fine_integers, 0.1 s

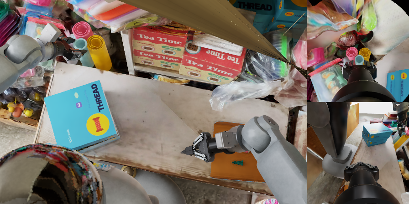R 220 -188 92, -20 64 -75, 96 28 -1, 1. L 534 232 53, 45 -31 -84, -58 -82 -1, 55. Camera 80 -115 1334, 23 4 -97, 18 -98 0
22043,-18753,9225,-14973,-19941,-5561,135,53433,23183,5258,27275,-8667,8158,5525

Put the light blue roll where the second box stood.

22044,-18762,9225,-14976,-19938,-5564,192,53408,23118,5271,27281,-8643,8049,1964
